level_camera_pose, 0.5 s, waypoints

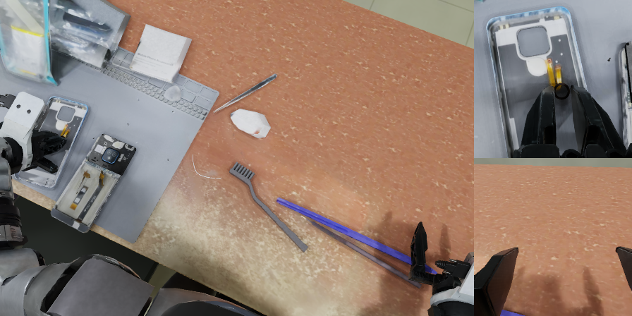R 316 642 89, 20 35 91, 97 5 -23, 81. L -316 709 268, 29 82 50, 88 -2 -47, 13. Camera 731, 0 95 31, 100 0 0
R579661272520535591597505477081 L421677317529582550588498453013

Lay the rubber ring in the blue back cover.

R579660272 L419678316527584548588498453007
